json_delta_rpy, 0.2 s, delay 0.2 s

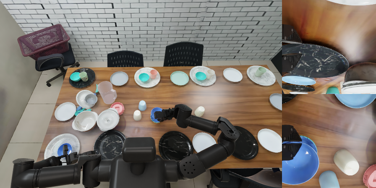R 416 -164 118, 17 31 -93, 97 12 22, 4. L 166 365 39, 32 -76 -57, 22 -53 82, 23. Camera -89 -24 1273, 55 0 -84, -1 -100 -1

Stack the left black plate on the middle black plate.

{"right": {"position": {"x": 0.2, "y": -0.1, "z": -4.4}, "rotation": {"roll": 0.1, "pitch": -0.3, "yaw": 0.0}, "grip": 0.00}, "left": {"position": {"x": 1.5, "y": -2.9, "z": -2.7}}}
